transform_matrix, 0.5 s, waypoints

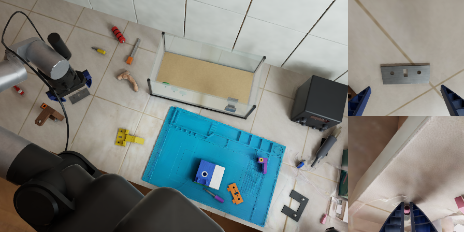R 361 -482 11, 32 -20 -93, 51 86 -1, 7. L 188 521 41, 0 -1 -100, 95 -31 0, 93. Camera 127 12 1055, 21 17 -96, 64 -77 0
right matrix: -0.802 0.507 0.317 0.361 0.467 0.862 -0.198 -0.482 -0.374 -0.011 -0.928 0.011; gripper: 0.007
left matrix: 0.307 0.952 0.001 0.188 0.952 -0.307 -0.008 0.521 -0.007 0.003 -1.000 0.041; gripper: 0.093

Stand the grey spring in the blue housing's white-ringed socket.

right matrix: -0.805 0.506 0.310 0.357 0.466 0.862 -0.199 -0.479 -0.368 -0.016 -0.930 0.076; gripper: 0.000
left matrix: 0.306 0.952 0.001 0.188 0.952 -0.306 -0.009 0.521 -0.008 0.004 -1.000 0.041; gripper: 0.092
